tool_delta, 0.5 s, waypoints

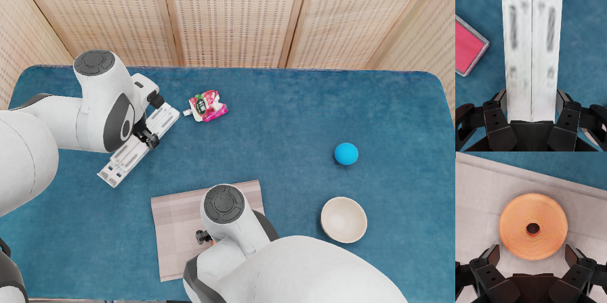R -3 845 110, 0 100 0, -91 0 -40, 85. L -226 774 342, 0 100 0, 80 0 -60, 59. Camera 866, 0 93 37, 100 -1 0

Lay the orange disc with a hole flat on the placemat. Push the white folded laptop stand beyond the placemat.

R495456462500500500499 L544563501500500527460
